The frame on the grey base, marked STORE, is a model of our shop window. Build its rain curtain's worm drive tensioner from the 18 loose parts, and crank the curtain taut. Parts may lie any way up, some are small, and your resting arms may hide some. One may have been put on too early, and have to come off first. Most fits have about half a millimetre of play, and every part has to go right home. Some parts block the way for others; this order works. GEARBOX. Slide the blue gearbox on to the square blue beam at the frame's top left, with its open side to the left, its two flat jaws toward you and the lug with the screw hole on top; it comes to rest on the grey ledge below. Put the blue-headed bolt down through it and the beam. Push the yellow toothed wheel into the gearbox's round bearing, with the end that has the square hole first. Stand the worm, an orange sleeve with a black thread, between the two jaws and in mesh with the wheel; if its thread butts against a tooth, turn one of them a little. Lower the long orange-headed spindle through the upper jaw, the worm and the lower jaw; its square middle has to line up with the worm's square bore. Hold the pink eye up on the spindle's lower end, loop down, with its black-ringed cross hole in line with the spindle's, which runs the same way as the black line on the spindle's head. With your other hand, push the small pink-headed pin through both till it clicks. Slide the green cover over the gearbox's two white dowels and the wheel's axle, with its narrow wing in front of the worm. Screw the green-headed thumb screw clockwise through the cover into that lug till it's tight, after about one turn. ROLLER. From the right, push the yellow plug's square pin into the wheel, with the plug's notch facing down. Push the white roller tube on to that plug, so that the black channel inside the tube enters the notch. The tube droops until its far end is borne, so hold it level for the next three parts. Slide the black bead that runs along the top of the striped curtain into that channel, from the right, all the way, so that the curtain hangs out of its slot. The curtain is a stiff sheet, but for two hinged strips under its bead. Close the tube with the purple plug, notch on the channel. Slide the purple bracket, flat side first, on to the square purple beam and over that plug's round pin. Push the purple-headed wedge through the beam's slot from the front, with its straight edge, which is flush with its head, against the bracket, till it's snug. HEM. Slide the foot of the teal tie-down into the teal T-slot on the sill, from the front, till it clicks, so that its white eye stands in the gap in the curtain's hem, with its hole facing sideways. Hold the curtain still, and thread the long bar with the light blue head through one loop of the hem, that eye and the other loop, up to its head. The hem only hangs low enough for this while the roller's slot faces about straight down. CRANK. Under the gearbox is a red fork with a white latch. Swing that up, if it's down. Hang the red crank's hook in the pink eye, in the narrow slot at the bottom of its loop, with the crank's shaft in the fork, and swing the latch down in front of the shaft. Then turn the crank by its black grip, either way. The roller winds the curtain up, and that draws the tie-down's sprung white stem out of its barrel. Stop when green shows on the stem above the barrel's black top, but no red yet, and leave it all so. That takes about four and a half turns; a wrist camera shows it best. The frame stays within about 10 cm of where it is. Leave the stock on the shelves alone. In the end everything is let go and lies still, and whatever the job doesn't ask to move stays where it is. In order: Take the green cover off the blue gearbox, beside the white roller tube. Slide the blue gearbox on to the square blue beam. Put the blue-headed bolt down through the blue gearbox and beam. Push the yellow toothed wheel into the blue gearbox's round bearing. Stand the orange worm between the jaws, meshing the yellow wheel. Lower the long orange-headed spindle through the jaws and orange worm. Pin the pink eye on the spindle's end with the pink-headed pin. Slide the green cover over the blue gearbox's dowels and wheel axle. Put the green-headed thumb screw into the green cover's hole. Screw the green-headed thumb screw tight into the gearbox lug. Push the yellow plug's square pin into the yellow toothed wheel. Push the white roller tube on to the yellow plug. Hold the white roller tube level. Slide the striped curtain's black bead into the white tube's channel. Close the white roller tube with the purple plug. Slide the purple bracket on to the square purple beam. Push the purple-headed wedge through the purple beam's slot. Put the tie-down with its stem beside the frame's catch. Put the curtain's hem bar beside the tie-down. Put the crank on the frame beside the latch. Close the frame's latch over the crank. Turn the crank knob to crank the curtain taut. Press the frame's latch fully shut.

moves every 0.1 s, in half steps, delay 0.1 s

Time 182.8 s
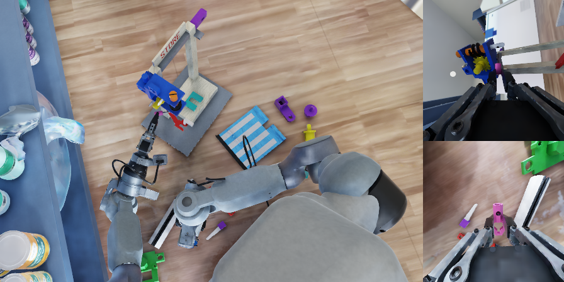C574 R484843274490599486403493525020e576755308 L462783353538467586495592538012e454751221

R509458519478526515490
R505458531480526516490
R505460534480524519490
R506460544481526518490
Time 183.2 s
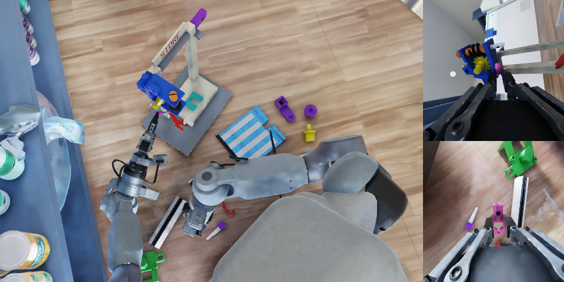C574 R485835278475593474410488543020e591751307 L462783353538467586495592538012e454751221

R507462548481526518490e571478480
R503460555481526521490e566478479
R504462560480526519490
R504464568482524519490
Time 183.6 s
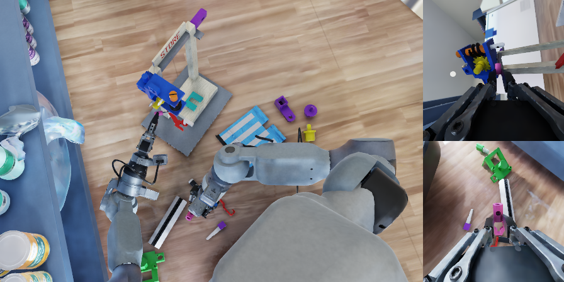C574 R485827287457584466421484560020e604747305 L462783353538467586495592538012e454751221

R502464572484524521490
R503468574482524519490
R505470575484524518490
R505484553491516511490
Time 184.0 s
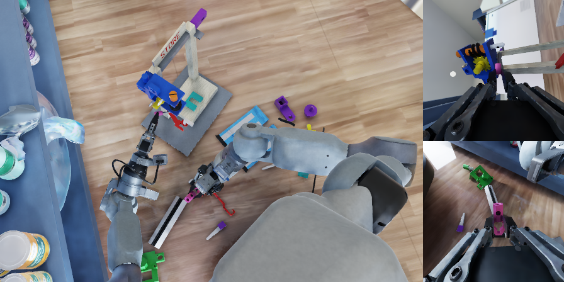C574 R484819300440571464435482574020e612743303 L462783353538467586495592538012e454751221

R504484551491514511490
R495474556485516519490
R500484558491514514490
R501486557490514512490
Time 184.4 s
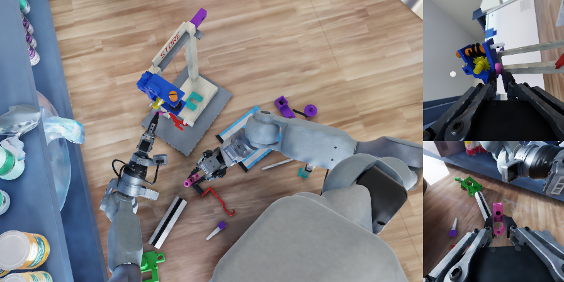C574 R484816310430562466444481581020e615742301 L462783353538467586495592538012e454751221

R495474559485516519490
R500484555491514514490
R500486555490514512490
R491474561485514519490
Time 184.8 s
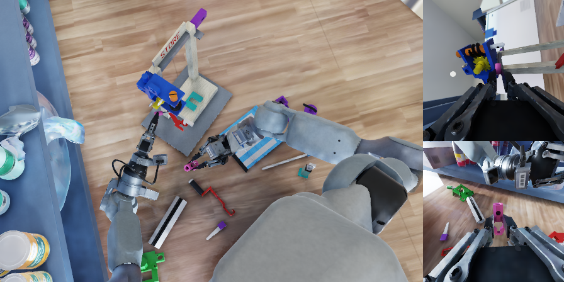C574 R483811319420550467454483587020e615742301 L462783353538467586495592538012e454751221

R495484554490512515490
R493484556490512515490
R488476560485514522490
R491484555490512515490
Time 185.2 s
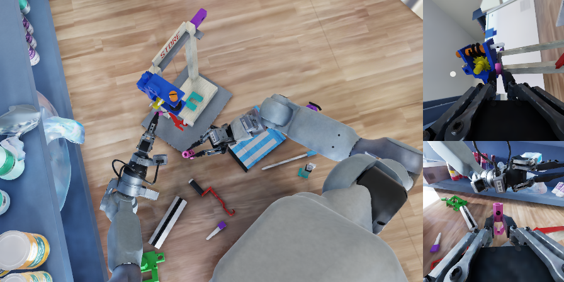C574 R481806330411535471464486592020e612744300 L462783353538467586495592538012e454751221

R493486554488512514490
R485474560485514522490
R490484551490512515490
R490490545490510512490
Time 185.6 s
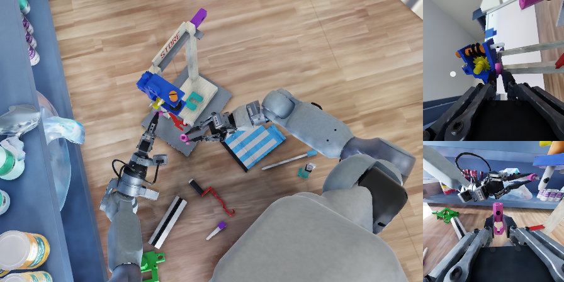C574 R479802339406523476473490596020e607747300 L462783353538467586495592538012e454751221

R487482542488508517490
R486482546488510517490
R492490532493506510490
R492492524494506508490
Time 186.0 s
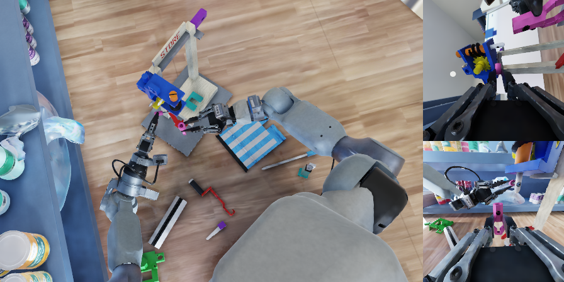C574 R477800346403511479479495598020e601750301 L462783353538467586495592538012e454751221

R492490524494506508490
R492492521494504508490
R494492520496504507490
R494492520496504507490
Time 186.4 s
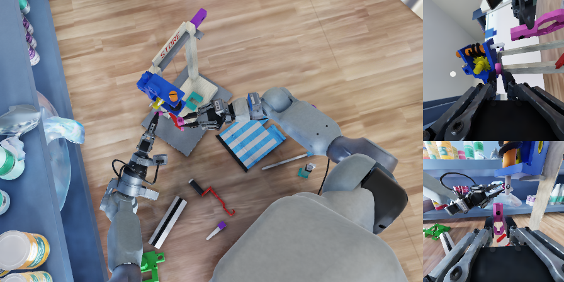C574 R475798350402505482482498598020e598751301 L462783353538467586495592538012e454751221

R494492517496504507490
R494492517497504506490
R494492514497502506490
R497494511e483508494
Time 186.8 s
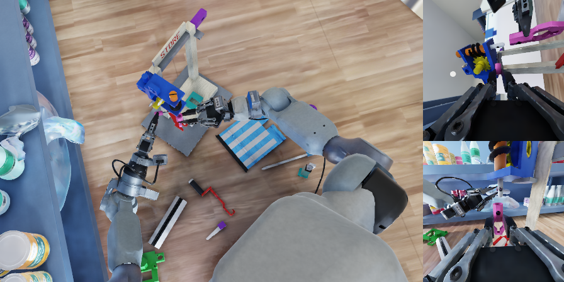C574 R474797352401501484484500599020e595752301 L462783353538467586495592538012e454751221

R498496507e488506493
R500496506
R500498503
hold
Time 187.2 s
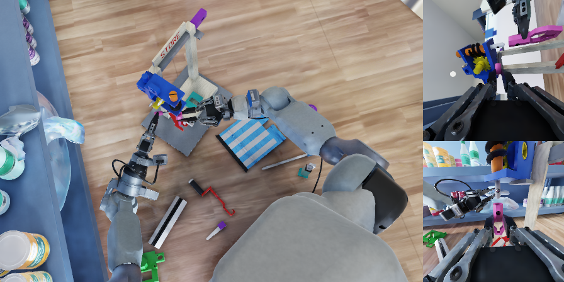C574 R474797353401500484484500599020e594753301 L462783353538467586495592538012e454751221

hold
R499490501502502496490
R497484503503502492490
R500480500503500494490
R500484500
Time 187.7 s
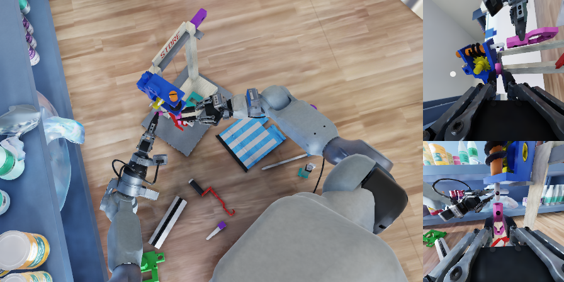C574 R474795353401504485485500599020e596752300 L462783353538467586495592538012e454751221

R500492500
R501494501
R503492503
R503492503
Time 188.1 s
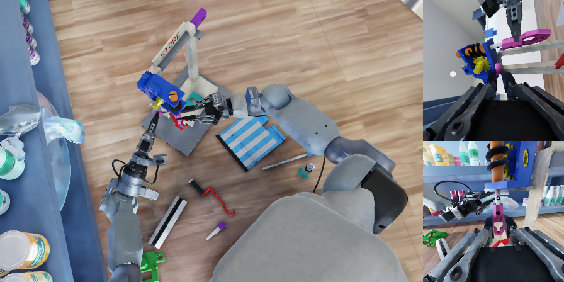C574 R474793353401504484484500599020e598752300 L462783353538467586495592538012e454751221

R500490503
R500490503
R501494501
hold
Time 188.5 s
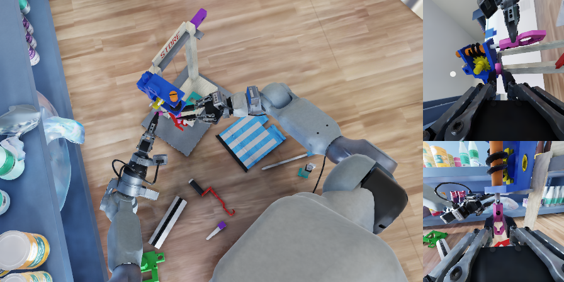C574 R474792353401504485484500599020e598752300 L462783353538467586495592538012e454751221

hold
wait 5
R500488500
R500476500500502500490
R500470500
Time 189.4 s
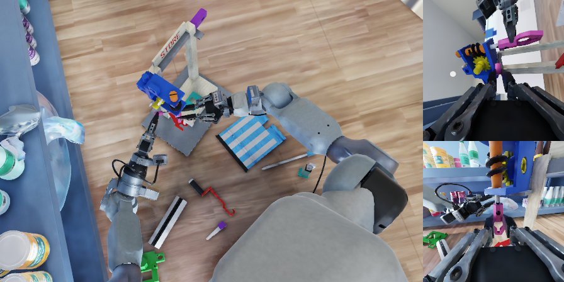C574 R474790353401505485485500599020e599751300 L462783353538467586495592538012e454751221

R500470500
R500482500
R500494500
hold
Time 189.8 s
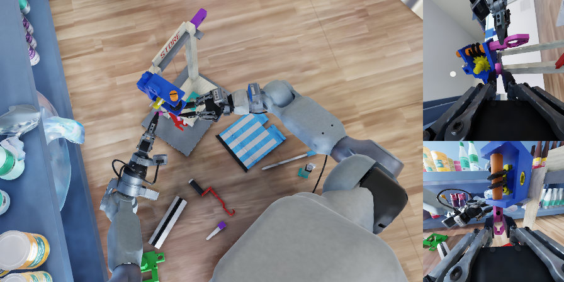C574 R474786353401504486486500599020e601750299 L462783353538467586495592538012e454751221

hold
L507500502501502501490
L516500502501506501490
L511500503
L508500503
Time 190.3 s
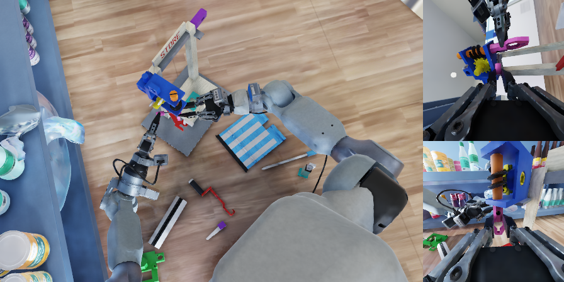C574 R474786353401504486486500599020e601750299 L464783353540466585495592539012e454750222

L507500502
L511500503
L513502502
L513504502
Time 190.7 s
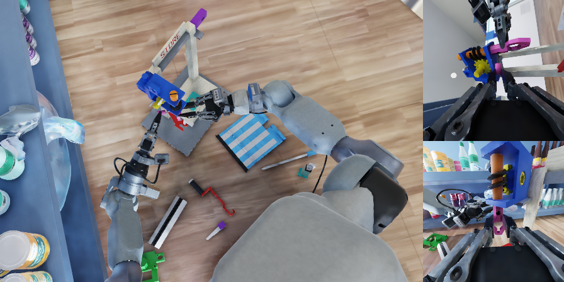C574 R474786353401504486486500599020e601750299 L465783353540466585495592539012e454750222

L514502500
L514502500e494496500
L514500500e493496501
L513500502
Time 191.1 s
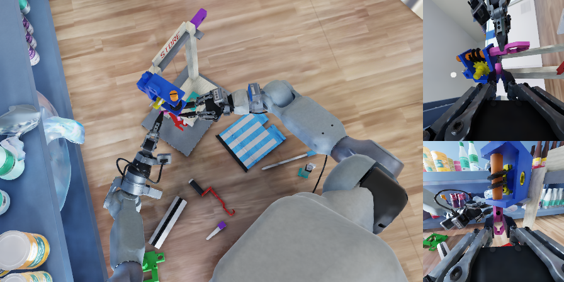C574 R474786353401504486486500599020e601750299 L467783354540466585496592538012e454750222

L506500500
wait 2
L507500502
L510500502
L517500501501494501490
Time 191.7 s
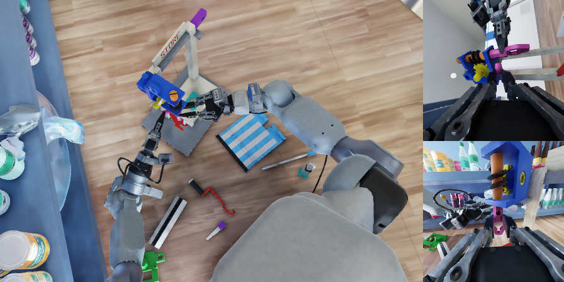C574 R474786353401504486486500599020e601750299 L467783354540467585495592538012e453750221

L521500496500488500490
L523498498498500507490
L520496501498516516490
L518498505498524504490
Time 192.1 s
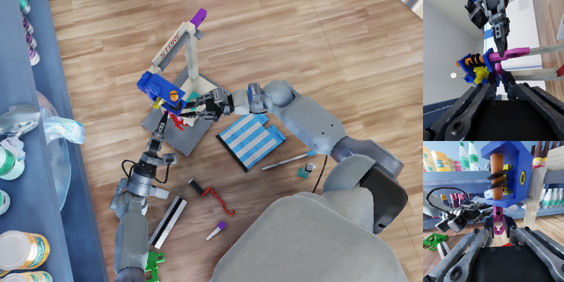C574 R474786353401504486485500599020e601750299 L469783354541469586490592538012e454751220

L515504505502522487490
L516508502502506482490
L511510500502490482490
L511502495500486494490
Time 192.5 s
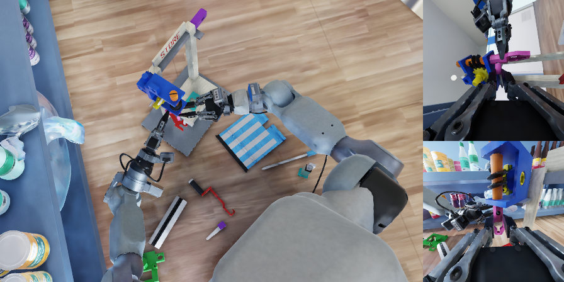C574 R474786353401504486486500599020e601750299 L470783354541464583500592540012e454749226

L513498496498488510490e482508448
L511496498498500510490e475496477
L511498500498508504490
L510500502499508501490
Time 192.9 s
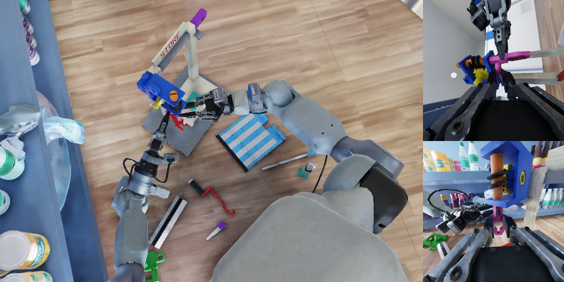C574 R474786353401505485485500599020e601750299 L470783354540467585495592538012e453750221

L510500502
L511500500
L510500499
L510500499
L508500500
L508500500
L508500500
L508500500
L508500500
L508500500
L508500500
L508500500
R500500500500500500514 L506500500500500500514
R500500500500500500510 L501500499500500500507
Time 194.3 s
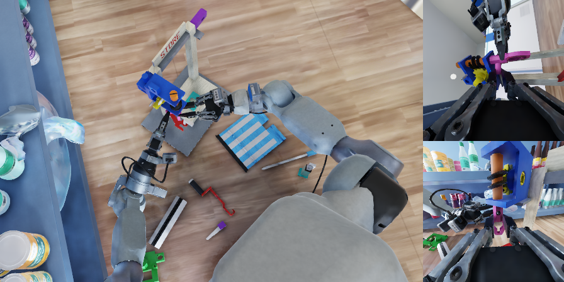C574 R474786353401504486486500599020e601750299 L471783354541467585495592538013e452750222

R499500499500500500508 L500500500500500500505
L486502500
R501504499 L486502500
R501504499 L486502500
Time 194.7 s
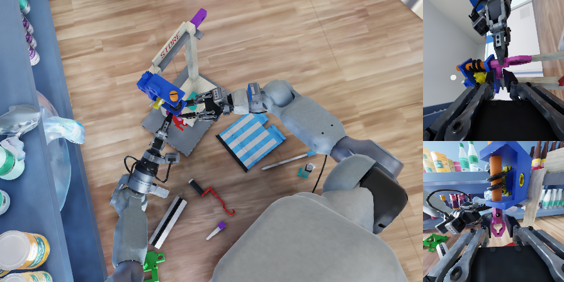C574 R474786353401504486486499599028e601751299 L473783354542467584496592538019e453750222

R501504499 L486502500
L486500500
L489500500
L493500501
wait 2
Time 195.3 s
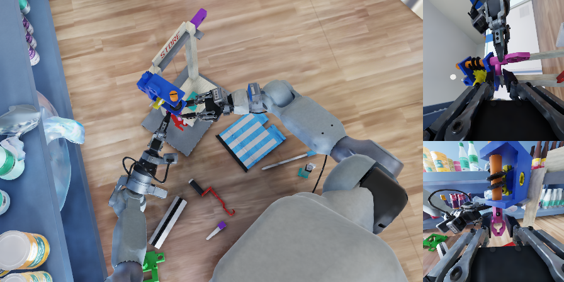C574 R474786353401504486486500599028e601750299 L471784354541467585495592538019e452750222

hold
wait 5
R517498501
R534498504
R541498508
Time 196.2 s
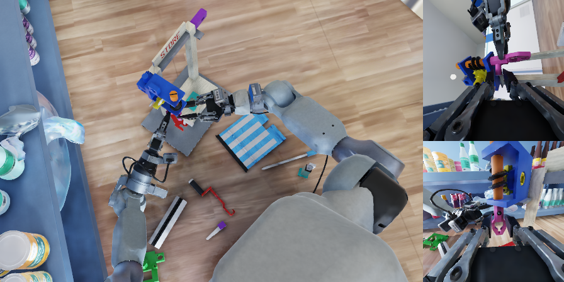C574 R477786353401504485485500599028e603750299 L471783354541467585495592538019e452750222

R534496510
R525496506
R514496506
R513496505
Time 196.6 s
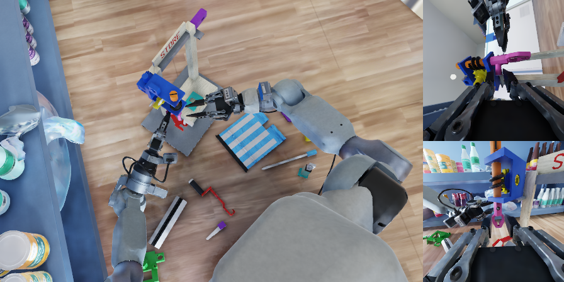C574 R482786354401505486486500599028e606748299 L471783354541467585495592538019e452750222

R514496503
R517498506
R515496505
R517496506
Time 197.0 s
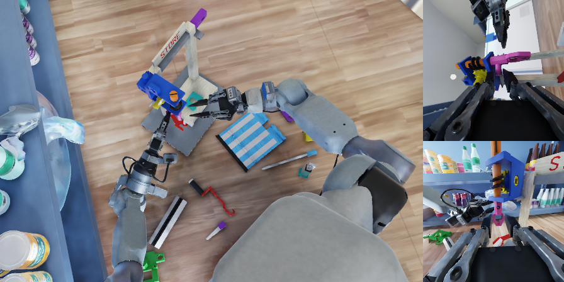C574 R485786354401504485485500599028e607748299 L471783354541467585495592538019e452750222

R513498505
R507498504
R503498503
R501498504
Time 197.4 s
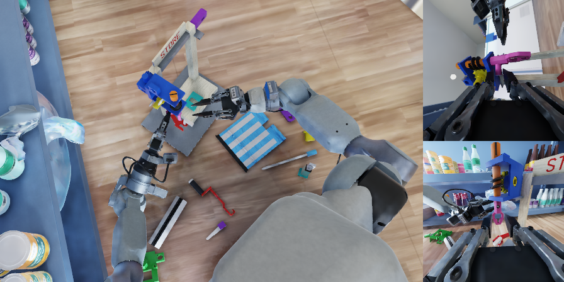C574 R486786354401504486485500599028e608747298 L471783354541467585495592538019e452750222

R501498504
R501496504
R500496503
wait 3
L480500497500500500540
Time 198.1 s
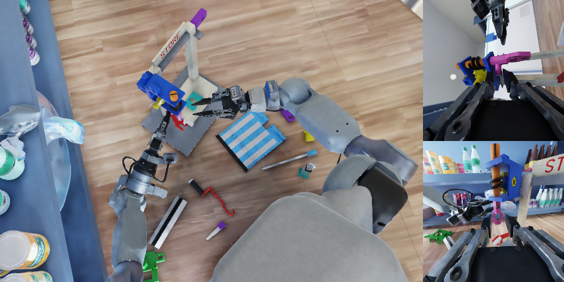C574 R486786355401504486486500599028e608747299 L471783354541467585495592538019e452749222

L465500495500500500540
L458500493500500500531
L473500498500500500512
L477504496
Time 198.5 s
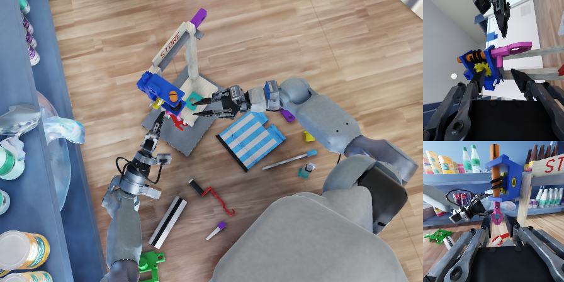C574 R486786355401504486486500599028e608747299 L465783353541466585496592539060e451748223

L480504497
L480502497
L486504497
L489502497
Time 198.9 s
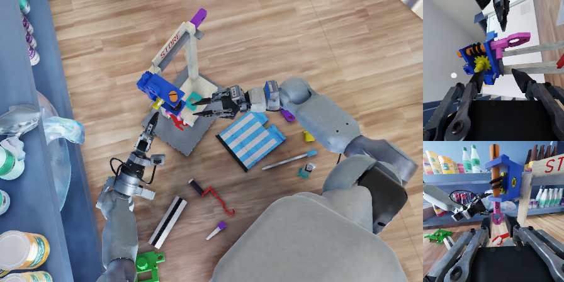C574 R486786355401504486486500599028e608747299 L461783353541466585496592539060e450748224

L486502497
L486502497
L490504498
L499504499
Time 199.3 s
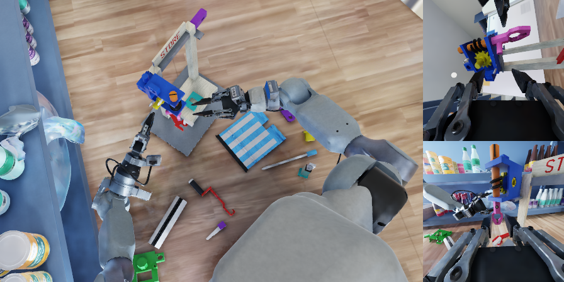C574 R486786355401504486486500599028e608747299 L458783352541466585496592539060e449747225

L504502499
L504502499
L504504499
L503504497
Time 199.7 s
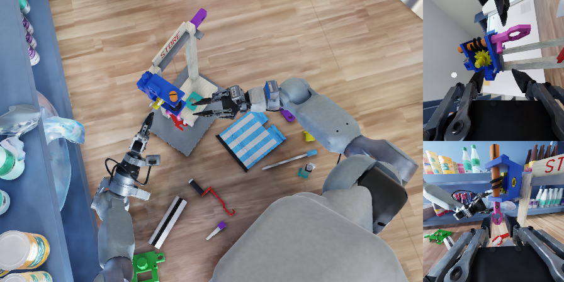C574 R486786355401504486486500599028e608747299 L458782352541466585496592539060e449747225

L501504499
L507508499e500502494
L521524496493502501500e505506487
L544544491486504502500e507514472
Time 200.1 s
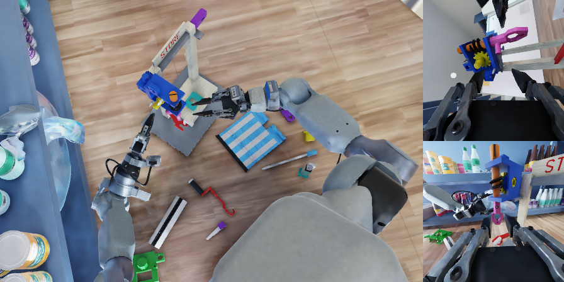C574 R486786355401504486486500599028e608747299 L460785352542469585495593537060e450748224

L566564482480506505500e513520458
L584582473476510506500e520524451
L597590463471510508500e524526444
L605598454469510510500e528526433
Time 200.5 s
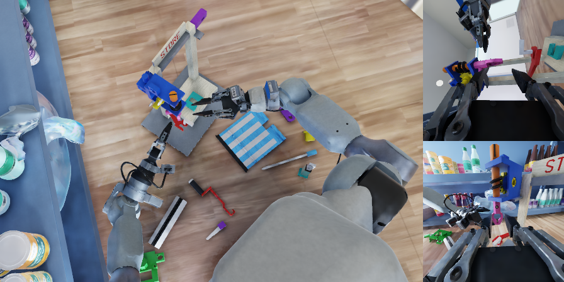C574 R486786355401504486486500599029e608747299 L476802348548487587491598519060e453751216

L614598440468512513500e529526426
L613596430468510519500e534522422
L606592420468510522500e535520415
L596584412468510524500e538514412
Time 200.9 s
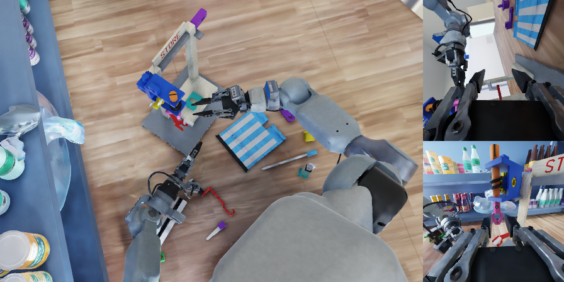C574 R486786355401504486486500599029e608747299 L497825333555517582477597496060e459755201

L581574411471508527500e540510414
L562564409474506530500e538504412
L544554407475504532500e538498415
L527540412476502533500e535494418
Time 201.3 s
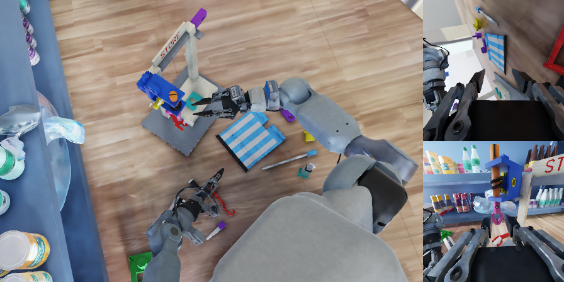C574 R486786355401504486486500599029e608747299 L510841314552547572454586477060e466757184

L510528417479500533500e534490422
L498514425483500532500e530488430
L487506433486498529500e526486437
L481500444488496525500e521486447
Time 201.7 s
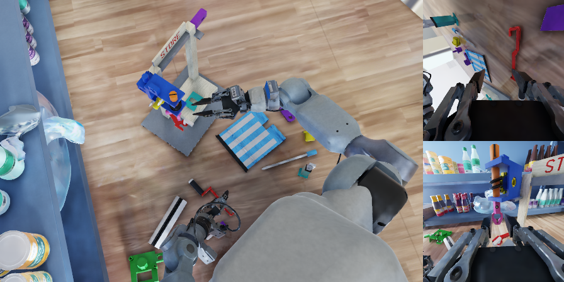C574 R486786355401504486486500599029e608747299 L509847298537567564435568466060e472755171

L480496456489496521500e518488458
L484492468494498517500e514490468
L489492483497498508500e509494480
L496496493e503496492
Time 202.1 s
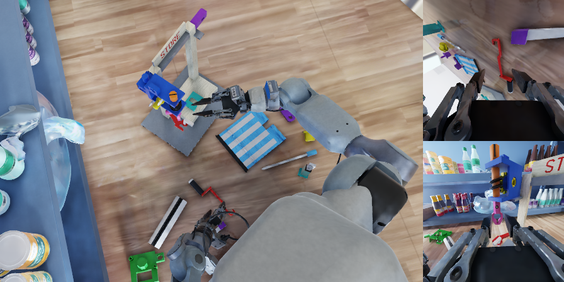C574 R486786355401504486486500599029e608747299 L506847291528575560428558462060e475753164

L496500498
hold
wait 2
L493502496500498503500e500498497
L482508490496496507500e503498494
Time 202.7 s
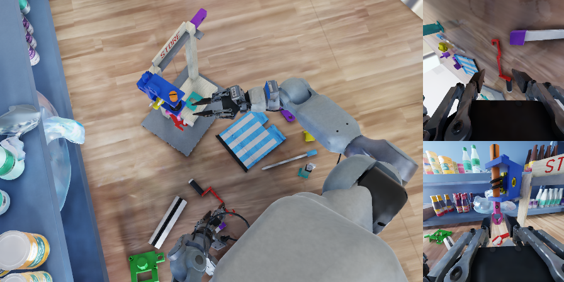C574 R486786355401504486486500599029e608747299 L505847291527575560428557461060e475752163

L467514479490494515500e509498492
L447516470485490522500e513498488
L433514461482486525500e516496485
L421512451481482529500e519496482
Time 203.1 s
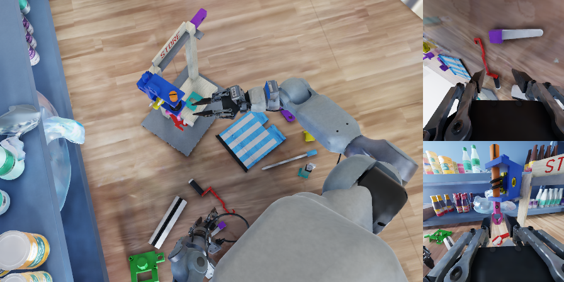C574 R486786355401504486486500599029e608747299 L494851284511584553424541450060e477752161

L408504441476480533500e520494481
L403494429475478535500e523494481
L402482425476478536500e522492479
L405474416476478536500e522492479
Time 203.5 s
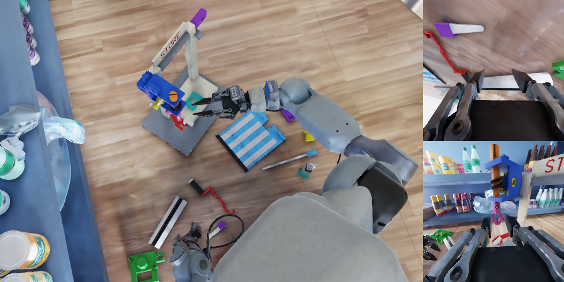C574 R486786355401504486486500599029e608747299 L473851269481591536426511434060e480751158

L409464415476478533500e522492479
L418458415478478532500e520492484
L430456423479480528500e519494485
L447458435484482521500e516494488
